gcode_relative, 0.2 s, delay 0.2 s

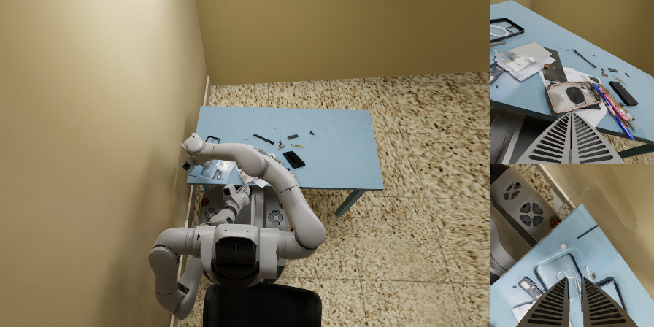R 491 210 45, 22 -1 -97, 64 75 14, 20. L 373 -16 66, 77 -28 -57, 2 -89 46, 0. Camera -196 -41 1354, 48 3 -88, 4 -100 -1

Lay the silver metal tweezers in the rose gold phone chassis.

T1 G91 G1 X7.6 Y-4.5 Z-1.8 A-1.8 B-0.8 C3.0 S21.2
